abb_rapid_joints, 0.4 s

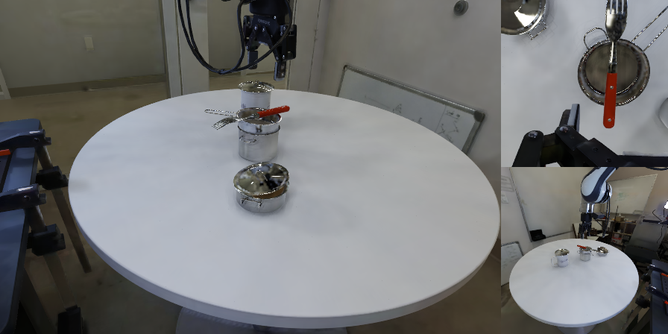R joints 3 27 -4 -107 2 135 -10, 639 -3 180, -1 1 -100, -15 99 1, 88. Camera 314 -594 361, 39 77 -51, 90 -43 3
MoveAbsJ [2.9,27.2,-3.8,-107.0,2.3,134.6,-10.5], vmax, fine, tool0;
g_MoveTo 87.8;

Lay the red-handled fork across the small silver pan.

MoveAbsJ [3.1,26.7,-4.0,-107.9,1.9,135.2,-10.3], vmax, fine, tool0;
g_MoveTo 87.6;
